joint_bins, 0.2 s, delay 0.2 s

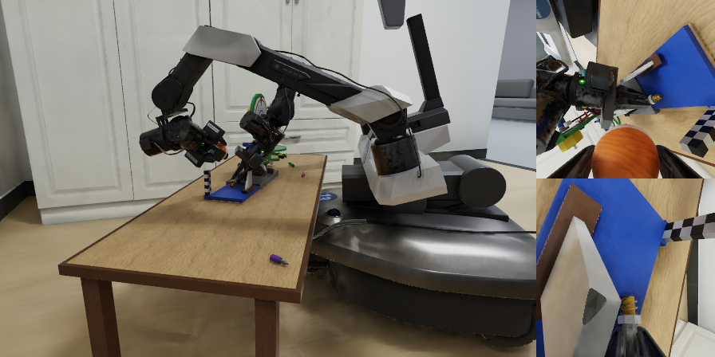R joints 54 153 -107 -3 -41 -72, 387 83 338, 64 7 -77, 73 26 63, 11. L joints 1 139 -107 58 -65 -131, 401 195 440, -10 -91 -41, 53 31 -79, 50. Camera 76 1048 600, 21 -95 -25, -98 -21 0

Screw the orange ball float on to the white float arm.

127 119 153 96 138 135 0 128 128 128 128 128 128 22
